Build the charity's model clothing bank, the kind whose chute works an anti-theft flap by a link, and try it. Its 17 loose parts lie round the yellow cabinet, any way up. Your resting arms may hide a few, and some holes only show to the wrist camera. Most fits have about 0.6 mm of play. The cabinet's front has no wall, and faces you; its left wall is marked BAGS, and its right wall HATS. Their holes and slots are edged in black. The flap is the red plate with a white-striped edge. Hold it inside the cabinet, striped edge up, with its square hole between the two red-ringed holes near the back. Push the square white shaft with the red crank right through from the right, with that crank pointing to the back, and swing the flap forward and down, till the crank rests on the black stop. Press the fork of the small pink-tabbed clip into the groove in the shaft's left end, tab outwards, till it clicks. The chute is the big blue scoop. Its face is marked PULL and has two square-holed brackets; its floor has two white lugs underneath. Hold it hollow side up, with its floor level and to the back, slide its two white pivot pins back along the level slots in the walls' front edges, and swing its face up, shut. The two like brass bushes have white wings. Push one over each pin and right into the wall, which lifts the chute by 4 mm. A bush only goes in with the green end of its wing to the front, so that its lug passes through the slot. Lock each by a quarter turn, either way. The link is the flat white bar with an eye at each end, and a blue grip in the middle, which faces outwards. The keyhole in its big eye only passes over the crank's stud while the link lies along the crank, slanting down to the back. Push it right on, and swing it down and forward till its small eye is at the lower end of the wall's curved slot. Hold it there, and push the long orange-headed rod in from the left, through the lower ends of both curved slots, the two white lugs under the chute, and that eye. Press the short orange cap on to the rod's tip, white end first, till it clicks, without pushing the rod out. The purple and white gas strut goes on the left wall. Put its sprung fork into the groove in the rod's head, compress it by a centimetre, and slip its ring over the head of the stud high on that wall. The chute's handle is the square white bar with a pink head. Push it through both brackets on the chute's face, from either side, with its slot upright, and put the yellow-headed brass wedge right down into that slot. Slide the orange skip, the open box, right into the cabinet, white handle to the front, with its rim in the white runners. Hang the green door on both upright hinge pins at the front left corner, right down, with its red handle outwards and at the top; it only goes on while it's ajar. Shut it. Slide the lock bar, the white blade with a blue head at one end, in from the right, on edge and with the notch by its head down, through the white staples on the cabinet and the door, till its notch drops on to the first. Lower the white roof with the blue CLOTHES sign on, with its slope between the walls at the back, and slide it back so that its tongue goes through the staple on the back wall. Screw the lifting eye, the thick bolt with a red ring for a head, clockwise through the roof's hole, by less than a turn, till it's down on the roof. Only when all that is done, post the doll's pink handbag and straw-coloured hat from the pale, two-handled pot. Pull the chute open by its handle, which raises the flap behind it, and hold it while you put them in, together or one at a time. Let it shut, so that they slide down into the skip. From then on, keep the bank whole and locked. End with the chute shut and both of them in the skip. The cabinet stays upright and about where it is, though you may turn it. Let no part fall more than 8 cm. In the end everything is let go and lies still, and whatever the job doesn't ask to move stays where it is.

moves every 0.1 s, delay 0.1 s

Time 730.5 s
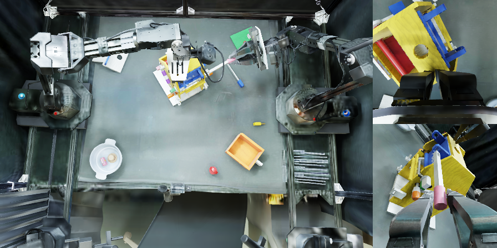C580 R535717346408517464462430561015 L490713334500600497497503600000

R498499500 L499514501499499504500
R496499499501500501490 L499514501499499504500
R494499499 L499514500499500504500
R494499499 L498513501499499504500
R494499499 L499514501499499504500
R494500499 L499514500499500504500
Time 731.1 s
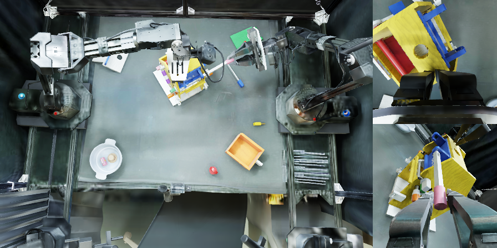C580 R534716345409517463462431561015 L490713334500600497497503600000

R494499499 L499514500499499504500
R494500498 L499514501499499504500
R494500497 L499514500499500504500
R494499497 L499514500499500504500
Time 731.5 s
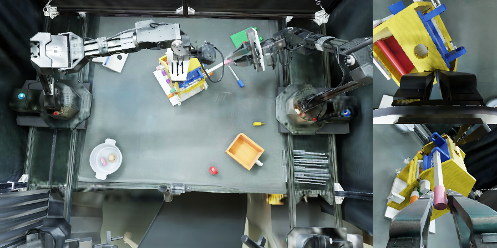C580 R532716344408517464463431562015 L490713334500600497497503600000

R496500498 L499513501499499504500
R498499498 L499513500499500504500
R499499500 L499513500499500504500
L499513501499499503500
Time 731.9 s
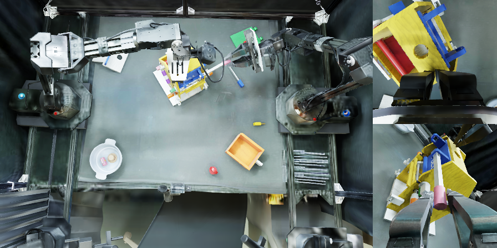C580 R531716343408517464463430561015 L490713334500600497497503600000

L499514500499499504500
L500513501499499503500
L499513501499499503500
L499512501499499503500
L499513500499499503500
L499512501499499503500
L499513502499499504500
L499513500499500504500
L499513502499499504500
L499513500499499503500
L499514501499499504500
L500512501499500503500
L499513501499499504500
R498500499 L499513501499499504500
R495500497 L499513500499500504500
R493499496 L499512501499500504500
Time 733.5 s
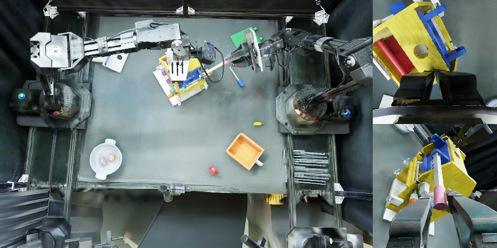C580 R530716343408517464463430561015 L490713334500600497497503600000

R493500495 L499513500499499504500
R493500496 L499513500499499504500
R493500495 L499514500499499504500
R493500496 L499514501499499504500
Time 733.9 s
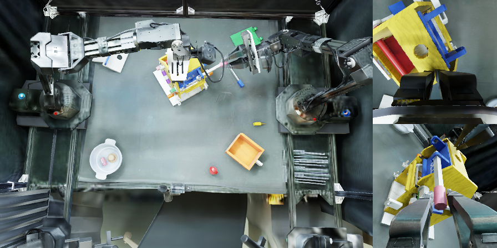C580 R528716342408517464463430561015 L490713334500600497497503600000

R492501495 L499513501499499504500
R492501495 L499514500499500504500
R492500495 L498513501499499504500
R493500496 L499514501499499504500
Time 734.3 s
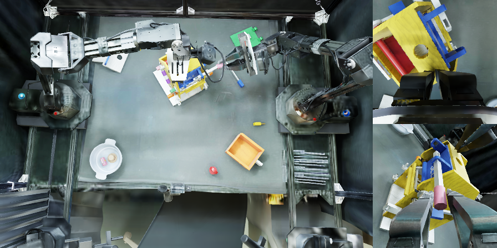C580 R525716340408517464463430561015 L490713334500600497497503600000

R493500496 L499514500499499503500
R492500496 L499514501499499504500
R492500496 L499513501499499503500
R492500496 L499513501499499504500
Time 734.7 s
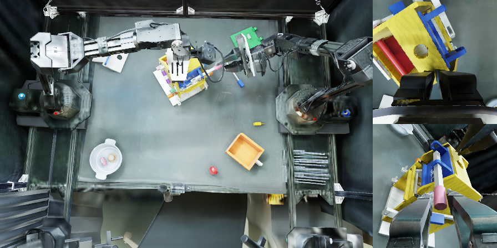C580 R523716339408517464463430561015 L490713334500600497497503600000

R492500495 L499513500499500504500
R492500496 L499513501499499503500
R494501497 L499513501499499504500
R494500496 L499513501499499504500
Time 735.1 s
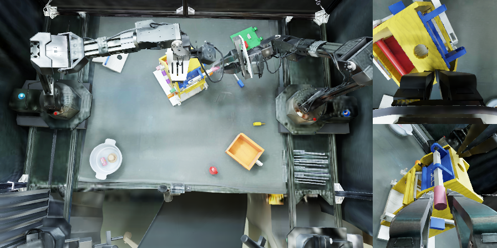C580 R521716337408517464464430561015 L490713334500600497497503600000

R492500496 L499513500499500504500
R491500495 L499513500499500504500
R491500496 L499513500499500504500
R491500496 L499513500499499503500
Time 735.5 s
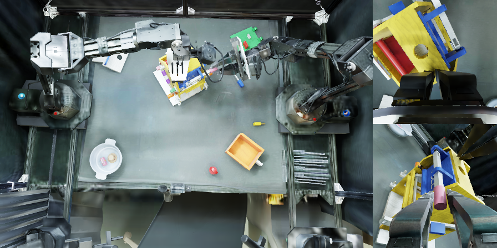C580 R519716336408517464464430561015 L490713334500600497497503600000

R491500496 L499514500499500504500
R492500496 L499513500499500504500
R491500496 L499513501499499504500
R491501496 L499513501499499504500
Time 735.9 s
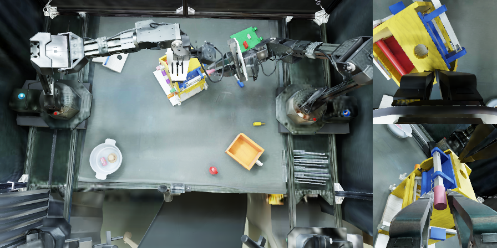C580 R517716335408517464463430561015 L490713334500600497497503600000

R491500496 L499513500499500504500
R492500495 L499513500499499504500
R491499496 L499513501499499504500
R494500497 L499513500499500504500
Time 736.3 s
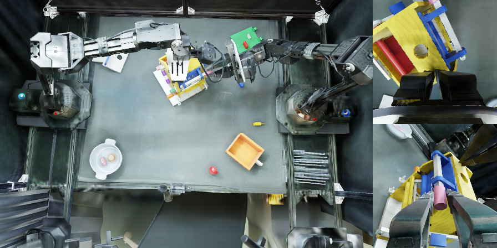C580 R514716334408517464463430561015 L490713334500600497497503600000

R496500498 L499513501499499504500
R497500499 L499513501499499504500
R497500499 L499513501499499504500
R498500499 L499513500499499504500
R498500500 L499513501499499504500
R498500499 L499513500499499504500
R498500499 L499514500499500504500
R498500499 L499514500499499503500
R498499500 L499514500499500504500
R498500500 L499513501499499504500
R498500500 L500513501499499503500
R498500499 L499513500499500504500
R498500500 L499513501499499504500
R498500499 L499513501499499504500
R498499500 L499513501499499504500
L499514501499499504500
R498500500 L498513501499499504500
R498500500 L499514500499500504500
R498500499 L499514501499499504500
R498500499 L499514501499499504500
R498499500 L499513500499500504500
R498500499 L499513500499500504500
L499513500499500504500
L499514500499499504500
R497500499 L499513501499499504500
R496500498 L499514502499499504500
R496500498 L499514501499499504500
